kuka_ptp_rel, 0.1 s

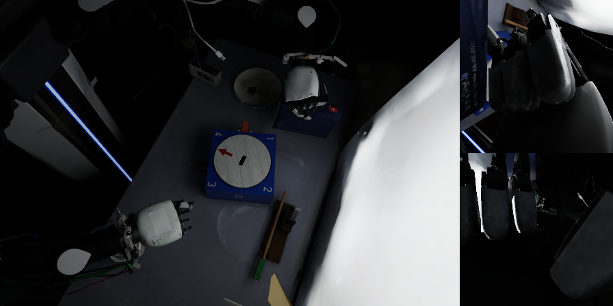R joints -23 -29 42 -60 22 7, 338 -140 189, -41 62 -67, -79 -61 -8, 94, tips 39 132 73, 43 8 80, 26 77 10, 41 75 -2, 54 74 -18. L joints 13 -62 114 98 -74 17, 556 316 188, 0 -1 -100, 23 -97 1, 35, tips 39 -100 75, 40 -39 79, 23 -72 14, 36 -75 1, 53 -72 -12. Camera 560 -223 948, -18 37 -91, 90 44 0

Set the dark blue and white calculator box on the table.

L: PTP_REL {A1 2.79, A2 -1.67, A3 2.67, A4 -2.45, A5 1.49, A6 0.77}
L: GRIP(0.0)
